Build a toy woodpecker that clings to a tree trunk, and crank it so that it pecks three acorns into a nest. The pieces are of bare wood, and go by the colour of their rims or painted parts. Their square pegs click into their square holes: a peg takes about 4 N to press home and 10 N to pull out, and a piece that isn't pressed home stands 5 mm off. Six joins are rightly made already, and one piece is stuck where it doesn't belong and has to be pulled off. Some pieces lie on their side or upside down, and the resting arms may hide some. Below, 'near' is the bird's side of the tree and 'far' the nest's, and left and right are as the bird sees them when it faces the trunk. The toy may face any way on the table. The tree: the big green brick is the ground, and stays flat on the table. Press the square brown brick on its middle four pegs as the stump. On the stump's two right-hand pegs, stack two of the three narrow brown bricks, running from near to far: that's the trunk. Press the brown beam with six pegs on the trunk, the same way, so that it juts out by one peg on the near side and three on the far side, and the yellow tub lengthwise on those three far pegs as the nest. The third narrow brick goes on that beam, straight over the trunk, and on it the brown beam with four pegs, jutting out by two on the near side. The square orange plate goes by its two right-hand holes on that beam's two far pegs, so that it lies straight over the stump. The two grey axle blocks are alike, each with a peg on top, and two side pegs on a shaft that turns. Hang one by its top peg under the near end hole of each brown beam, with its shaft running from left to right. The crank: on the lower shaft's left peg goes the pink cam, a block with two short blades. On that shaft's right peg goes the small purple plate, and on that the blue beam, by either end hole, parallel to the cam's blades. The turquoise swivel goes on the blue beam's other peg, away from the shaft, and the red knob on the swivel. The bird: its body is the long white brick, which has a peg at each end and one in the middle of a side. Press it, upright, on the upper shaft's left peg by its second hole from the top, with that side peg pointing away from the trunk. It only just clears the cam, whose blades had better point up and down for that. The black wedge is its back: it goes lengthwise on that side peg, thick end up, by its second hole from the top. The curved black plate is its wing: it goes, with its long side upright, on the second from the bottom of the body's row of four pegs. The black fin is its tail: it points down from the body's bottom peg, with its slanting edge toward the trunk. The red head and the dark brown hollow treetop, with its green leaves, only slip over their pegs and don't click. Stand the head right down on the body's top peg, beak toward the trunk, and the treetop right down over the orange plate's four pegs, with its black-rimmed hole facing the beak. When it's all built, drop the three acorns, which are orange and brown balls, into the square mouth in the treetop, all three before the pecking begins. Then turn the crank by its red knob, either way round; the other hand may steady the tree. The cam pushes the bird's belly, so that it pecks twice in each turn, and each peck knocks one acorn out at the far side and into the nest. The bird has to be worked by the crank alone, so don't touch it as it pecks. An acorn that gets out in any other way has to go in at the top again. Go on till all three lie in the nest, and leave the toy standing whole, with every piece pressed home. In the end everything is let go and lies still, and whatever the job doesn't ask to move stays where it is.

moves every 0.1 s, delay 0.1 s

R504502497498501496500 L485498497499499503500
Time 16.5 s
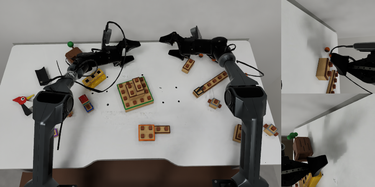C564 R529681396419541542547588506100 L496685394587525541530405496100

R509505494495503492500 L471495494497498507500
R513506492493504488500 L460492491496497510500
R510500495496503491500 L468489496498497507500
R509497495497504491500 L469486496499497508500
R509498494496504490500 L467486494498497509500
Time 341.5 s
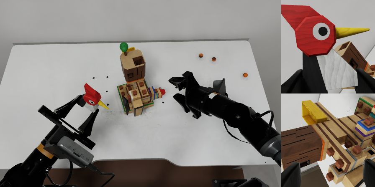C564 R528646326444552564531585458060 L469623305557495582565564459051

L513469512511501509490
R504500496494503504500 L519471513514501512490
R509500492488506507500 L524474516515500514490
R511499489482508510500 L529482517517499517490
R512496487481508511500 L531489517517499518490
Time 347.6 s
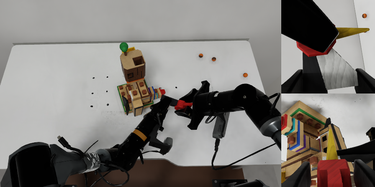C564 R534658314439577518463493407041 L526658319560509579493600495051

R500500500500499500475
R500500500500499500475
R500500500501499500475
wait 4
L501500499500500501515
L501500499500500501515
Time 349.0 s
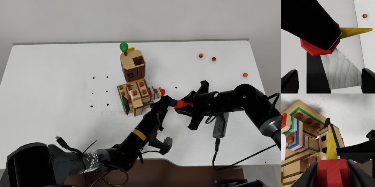C564 R533658314439577518466495406026 L525658319561509579493600494065

R497497501502497498490 L491500489
R493496502505493495490 L481498477
R492494504507491493490 L476498470
R491491505510487491490 L472499472495504497500
R490490506513485490490 L469499477490508494500
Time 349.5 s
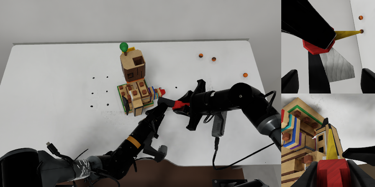C564 R531658314441579517472500404026 L521657312562511578491599493065

R489489506514483489490 L466500485484509491500
R489489505515482488490 L464503490481510491500
R490489506516481487490 L461506497479506492500
R490490505516481487490 L459508500478504493500
R495493504511487491490 L472508500484502496500
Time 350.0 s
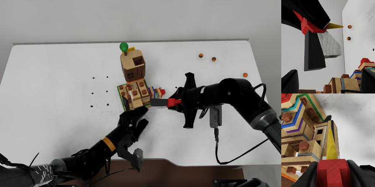C564 R526654315449584519495519402026 L506655308571518568502596474065

R495493504511487491490 L471508502485499498500
R494491504512486490490 L467508505484497500500
R495492504510488492490 L472508505487496500500
R495492504511487491490 L473509503488496501500
R493491504512485489490 L472509504489494502500
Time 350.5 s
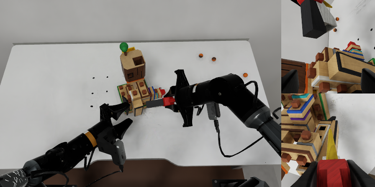C564 R523652316454586522514532406026 L493656310570528566505590457065

R491489504514483488490 L469508505490492502500
R492489505516482487490 L471508503491492503500
R493489505516482487490 L475507502493493502500
R493489506516482486490 L477507501494493502500
R493488506516482486490 L485507500496496501500
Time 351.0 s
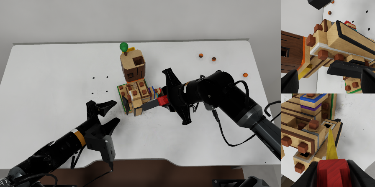C564 R519649317461588528539543419026 L483657312563536569507586449065

R492488506516482486490 L492506500497497501500
R492487506516482486490 L497506499
R492487507517482486490 L498505499
R493487507517482486490 L499504499
R493487507517482486490 L500504498
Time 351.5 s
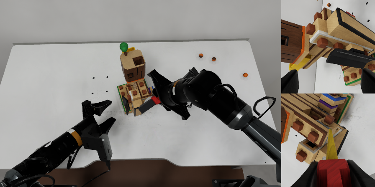C564 R515646318468588536565548440026 L479658312560538571507585448065

R492487507517483486490 L500503498
R492486507517483486490 L500502499
R491486508517483486490
R491485508517483486490
R491485508517483486490
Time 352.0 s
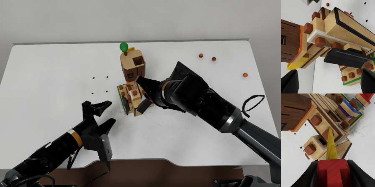C564 R511643319473585546584544467026 L479658312560538570508585447065

R491485508517483486490
R490485508517484486490
R489485508517484486490
R488485509518484486490
R487485509518484485490
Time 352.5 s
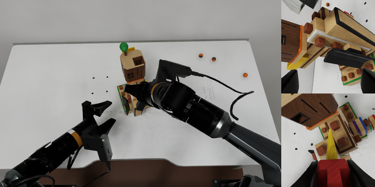C564 R506640321476579556595532495026 L479658312560539570508584447065

R485486510518484485490
R484487510518484485490
R487493509516485485490
R489498508514486487490
R491499507512488489490
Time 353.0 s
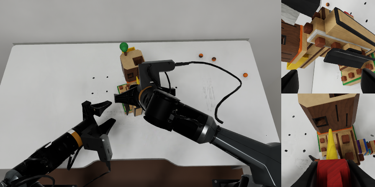C564 R501639322479573565598510520026 L479658312560539570508584447065

R494501506509492493490
R497503505506495495490
R498504504505497498490
R498504504504497498490
R497502503504498499490
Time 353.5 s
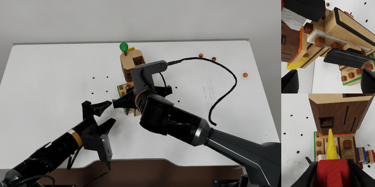C564 R500642323480570568596501528026 L479658312560539570508584447065

R497499503504498500490
R498497503504498500490
R498495503503498500490
R498495503503499500490
R498495503
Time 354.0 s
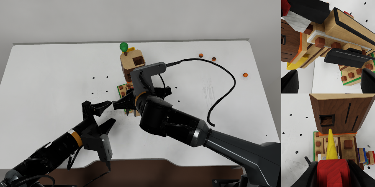C564 R499643323480570569596500529026 L479658312560539570508584447065

R498495502
R498496502
R499496502
R499497501
R500498501
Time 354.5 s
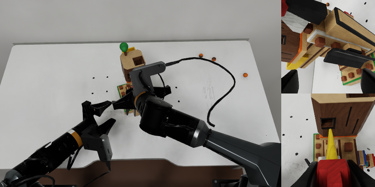C564 R499643324479568570596499530026 L479658312560539570508584447065

hold
hold
R499499500500501502490
R499500500500502502490
R499501500
R499502500
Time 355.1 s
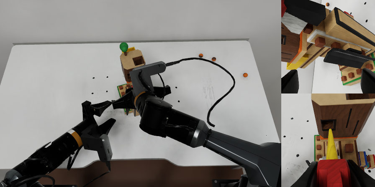C564 R499642324479568571596500529026 L479658312560539570508584447065

R500503500
R500503499
R500503499
R500503499
R500503499
R500503499
R501503500
R501502500
hold
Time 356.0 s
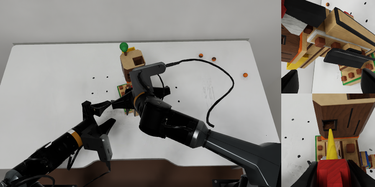C564 R498642324479567571596501528026 L479658312560539570508584447065

hold
hold
hold
R502499500
R501500500
R501501500499500499490
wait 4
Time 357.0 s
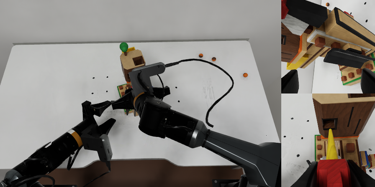C564 R498643324479568571596500529026 L479658312560539570508584447065

hold
hold
hold
hold
hold
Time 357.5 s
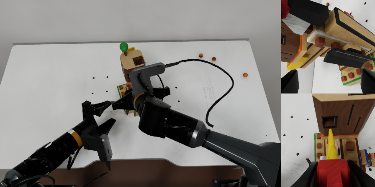C564 R498643324479568570596500528026 L479658312560539570508584447065

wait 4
R500502500
R500503501
R500504501500500499490
R499506501
R499507501
R500508501
R500509501
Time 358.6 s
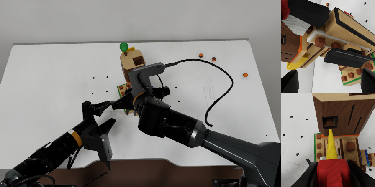C564 R498644324480568570596499528026 L479658312560539570508584447065

R500511501
R500510500
R500509500
R500509499
R500509499
